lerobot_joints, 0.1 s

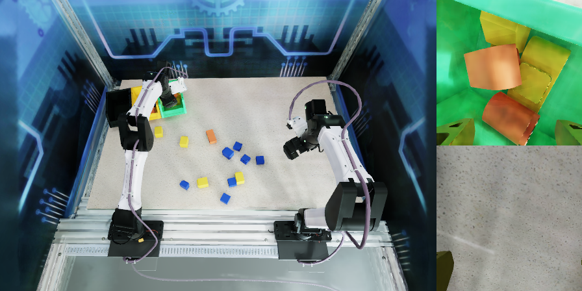R joints -1 78 64 -61 1 -29, 279 -311 150, 25 -1 -97, 46 -88 12, 88. L joints -8 152 145 -58 -8 53, 602 245 65, 43 9 -90, -77 -49 -41, 52. Camera -159 -27 943, 49 3 -87, 1 -100 -3
{"right_j1.pos": -0.7, "right_j2.pos": 78.4, "right_j3.pos": 63.7, "right_j4.pos": -60.9, "right_j5.pos": 0.6, "right_j6.pos": -28.9, "right_grip.pos": 94, "left_j1.pos": -7.7, "left_j2.pos": 151.8, "left_j3.pos": 144.7, "left_j4.pos": -58.0, "left_j5.pos": -8.0, "left_j6.pos": 53.1, "left_grip.pos": 56}

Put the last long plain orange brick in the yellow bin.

{"right_j1.pos": -0.7, "right_j2.pos": 78.4, "right_j3.pos": 63.7, "right_j4.pos": -60.9, "right_j5.pos": 0.6, "right_j6.pos": -28.9, "right_grip.pos": 95, "left_j1.pos": -8.2, "left_j2.pos": 147.7, "left_j3.pos": 143.6, "left_j4.pos": -60.3, "left_j5.pos": -8.1, "left_j6.pos": 52.1, "left_grip.pos": 56}
